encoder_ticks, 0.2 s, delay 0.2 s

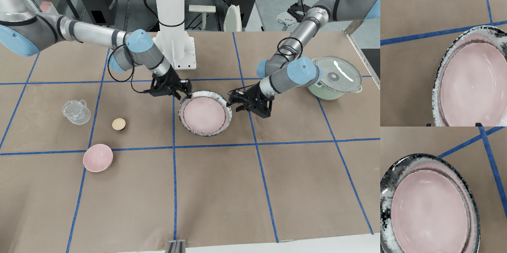R joints 26 -51 92 -58 106 96, 407 49 137, 13 48 -87, -23 -83 -50, 55. L joints -50 -109 -92 -132 -142 -56, 468 261 138, -12 -46 -88, -23 -85 48, 54. Camera 857 24 807, -41 6 -91, 6 100 3
2340,1472,3097,1383,3255,3143,55,1485,804,1007,543,430,1413,54

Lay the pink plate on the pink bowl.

2340,1472,3097,1384,3255,3143,55,1498,796,1012,520,424,1390,55
